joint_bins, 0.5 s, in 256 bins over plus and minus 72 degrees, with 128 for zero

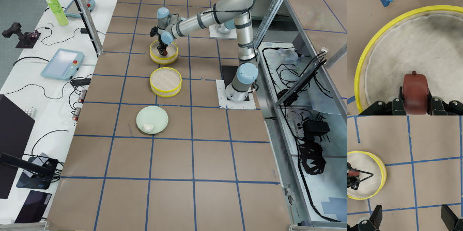R joints 92 -90 89 -91 -90 7, 496 -223 339, 0 0 -100, -9 -100 0, 89. L joints -112 -119 -99 -53 91 8, 523 24 51, 0 0 -100, -50 -87 0, 32. Camera 469 1130 1012, -3 -49 -87, -100 -2 5

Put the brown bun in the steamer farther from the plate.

128 128 128 128 128 128 255 128 128 128 128 128 128 98
